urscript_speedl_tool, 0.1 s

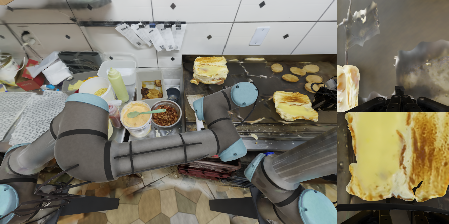R 751 577 410, -9 100 1, 10 0 100, 30. L 283 569 452, 16 81 56, -2 57 -82, 0. Camera 594, 0 83 55, 100 0 0

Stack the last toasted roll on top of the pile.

speedl(in_tool([0.180, 0.002, 0.018, 0.00, 0.00, 0.00]), a=5) # right
rq_move(168) # right
speedl(in_tool([0.004, 0.007, 0.015, 0.00, 0.00, 0.00]), a=5) # left
rq_move(255) # left
